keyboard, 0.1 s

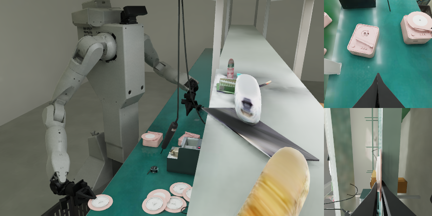R -298 791 1017, 87 -1 -49, 1 100 -1, 7. L 164 666 1710, -23 71 -66, -95 -1 32, 0. Camera 796, 0 34 94, 100 0 0

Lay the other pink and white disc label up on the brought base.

R> d1 r5 w1 x7
